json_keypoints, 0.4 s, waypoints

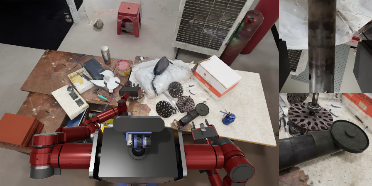R 286 -432 159, 92 0 -38, 12 -95 29, 78. L 618 32 115, 82 -29 -50, 19 95 -25, 50. Camera -141 4 1255, 52 -1 -85, 0 -100 1
{"right": {"points": [174.9, -431.6, 204.7, 279.9, -385.4, 144.5, 291.5, -478.2, 172.9]}, "left": {"points": [519.9, 66.9, 174.8, 624.6, 65.1, 106.4, 611.5, -1.5, 124.2]}}

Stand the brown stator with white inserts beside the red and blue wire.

{"left": {"points": [522.5, 66.5, 174.5, 622.4, 40.8, 112.3, 618.8, 21.9, 117.5]}}
